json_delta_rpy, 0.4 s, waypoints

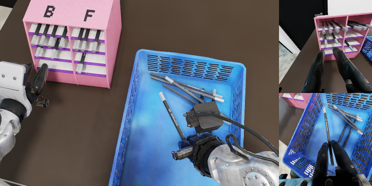R 312 -22 91, 40 43 -81, 63 -77 -9, 7. L 362 309 121, 95 11 -28, 11 -99 0, 19. Camera 77 0 730, 43 14 -89, 30 -95 0

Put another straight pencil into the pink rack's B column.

{"right": {"position": {"x": -2.5, "y": 2.2, "z": 15.7}, "rotation": {"roll": 0.1, "pitch": -5.7, "yaw": 13.7}, "grip": 0.00}, "left": {"position": {"x": -19.5, "y": -38.2, "z": 11.7}, "rotation": {"roll": -2.2, "pitch": -1.0, "yaw": -16.5}, "grip": 0.34}}
